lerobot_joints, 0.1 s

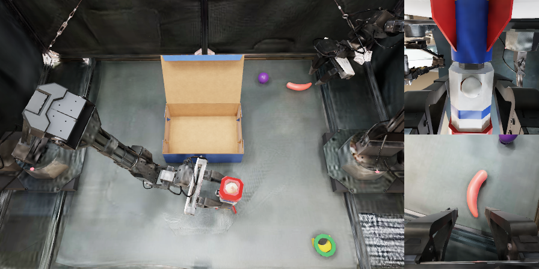R joints -93 9 33 33 61 -129, 297 -382 54, -14 48 -87, 96 28 0, 38. L joints -12 36 33 1 -69 0, -120 -74 93, -23 -97 0, 97 -23 0, 47. Camera -295 -15 828, 43 2 -90, 1 -100 -2
{"right_j1.pos": -93.0, "right_j2.pos": 9.3, "right_j3.pos": 33.5, "right_j4.pos": 33.2, "right_j5.pos": 61.5, "right_j6.pos": -129.4, "right_grip.pos": 62, "left_j1.pos": -11.6, "left_j2.pos": 35.6, "left_j3.pos": 32.7, "left_j4.pos": 1.4, "left_j5.pos": -68.6, "left_j6.pos": 0.3, "left_grip.pos": 78}

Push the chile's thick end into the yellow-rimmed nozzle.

{"right_j1.pos": -93.0, "right_j2.pos": 9.3, "right_j3.pos": 33.5, "right_j4.pos": 33.2, "right_j5.pos": 61.5, "right_j6.pos": -129.4, "right_grip.pos": 62, "left_j1.pos": -11.5, "left_j2.pos": 36.9, "left_j3.pos": 32.2, "left_j4.pos": 1.4, "left_j5.pos": -69.6, "left_j6.pos": 0.4, "left_grip.pos": 55}
